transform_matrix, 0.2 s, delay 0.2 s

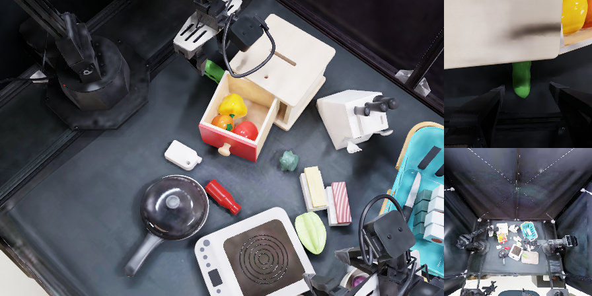R -12 -87 155, -5 72 -70, -91 25 32, 60. L 179 321 60, -6 -18 -98, -100 -7 7, 60. Camera -184 -47 849, 28 26 -92, 67 -74 -1
right matrix: -0.402 -0.914 -0.049 -0.012 -0.652 0.248 0.716 -0.087 -0.643 0.320 -0.696 0.155; gripper: 0.060
left matrix: 0.080 -0.995 -0.057 0.179 -0.980 -0.069 -0.184 0.321 0.179 0.071 -0.981 0.060; gripper: 0.060

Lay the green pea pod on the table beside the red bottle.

left matrix: 0.072 -0.997 -0.035 0.180 -0.983 -0.065 -0.174 0.315 0.171 0.047 -0.984 0.046
